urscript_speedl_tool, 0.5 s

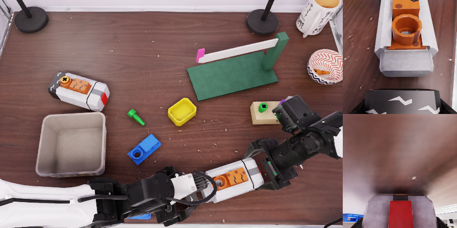R 209 685 159, -51 83 -20, 36 0 -93, 75. L 40 684 110, 70 68 22, 30 0 -96, 73. Camera 723, 0 90 43, 100 0 0

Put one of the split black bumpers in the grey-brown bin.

speedl(in_tool([-0.025, -0.001, 0.017, 0.00, 0.01, -0.01]), a=5) # right
rq_move(164) # right
speedl(in_tool([-0.010, 0.001, -0.017, 0.00, -0.02, 0.01]), a=5) # left
rq_move(170) # left
